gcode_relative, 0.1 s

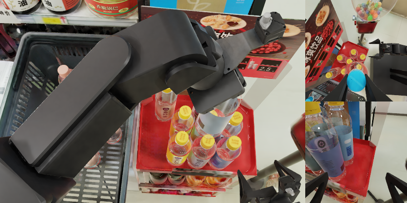R 378 -226 111, 94 1 -34, 1 -100 -1, 99. L 480 -92 465, 3 -58 -81, -100 -7 2, 28. Camera 309 70 870, 39 -10 -92, -24 -97 0

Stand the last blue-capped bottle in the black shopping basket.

T2 G91 G1 X6.4 Y12.9 Z0.4 A-0.2 B-0.1 C2.0 S0.0
